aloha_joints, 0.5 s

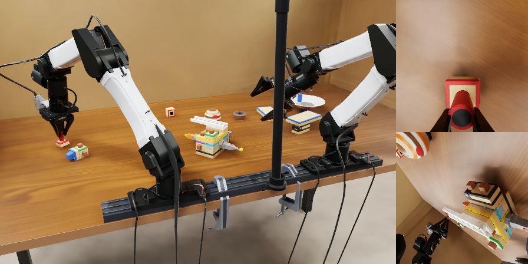R joints 5 55 28 -23 -38 95, 238 -120 134, 44 66 -60, -81 0 -59, 95. L joints 33 132 109 -57 0 1, 419 505 55, 17 9 -98, 50 -86 1, 18. Camera -722 420 517, 87 -30 -40, -33 -95 -1
[0.569, 2.300, 1.910, -0.987, 0.002, 0.017, 0.19, 0.090, 0.962, 0.494, -0.393, -0.655, 1.655, 1.00]

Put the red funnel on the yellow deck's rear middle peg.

[0.395, 2.168, 1.929, -1.060, -0.034, -0.176, 0.00, 0.090, 0.962, 0.494, -0.393, -0.655, 1.655, 1.00]
